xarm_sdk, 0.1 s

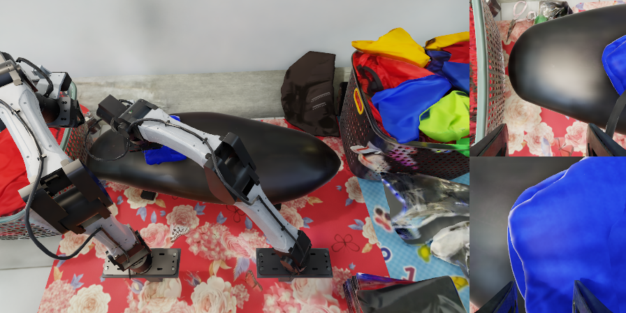R 320 217 334, 44 15 -88, 20 -98 -7, 40. L 292 378 472, 46 0 -89, 1 -100 0, 55. Camera -190 -48 1046, 54 0 -84, 0 -100 0
right.set_servo_cartesian([320.0, 216.9, 333.8, -175.6, -27.7, 9.4])
right.set_gripper_position(349)
left.set_servo_cartesian([291.8, 377.7, 472.1, 179.7, -27.3, 0.6])
left.set_gripper_position(478)

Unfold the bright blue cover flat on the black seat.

right.set_servo_cartesian([317.2, 224.3, 326.7, -176.7, -26.5, 10.8])
right.set_gripper_position(346)
left.set_servo_cartesian([298.1, 380.5, 479.1, 179.8, -29.3, -0.8])
left.set_gripper_position(473)
